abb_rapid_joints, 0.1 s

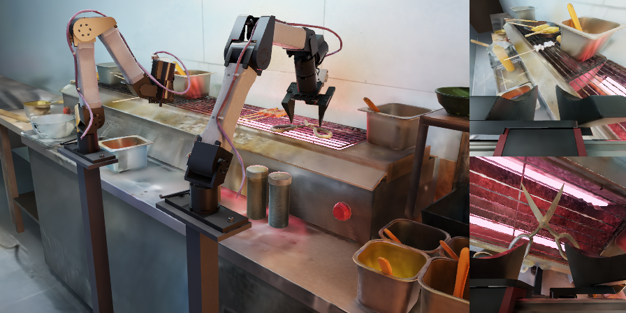R joints 11 123 113 -55 -4 -8, 477 -189 250, 40 15 -90, 34 -94 0, 86. L joints -12 89 27 48 -71 -12, 333 382 257, 50 86 -7, 87 -50 -1, 40. Camera -578 -1022 575, 64 70 -32, 74 -68 0
T_ROB_R: MoveAbsJ [11.1,123.2,113.5,-55.3,-3.8,-8.1], vmax, fine, tool0;
T_ROB_R: g_MoveTo 86.3;
T_ROB_L: MoveAbsJ [-11.9,88.7,27.2,47.8,-71.4,-12.5], vmax, fine, tool0;
T_ROB_L: g_MoveTo 39.9;

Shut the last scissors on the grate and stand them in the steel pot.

T_ROB_R: MoveAbsJ [11.7,122.9,110.3,-52.7,-3.2,-7.2], vmax, fine, tool0;
T_ROB_R: g_MoveTo 86.9;
T_ROB_L: g_MoveTo 41.0;
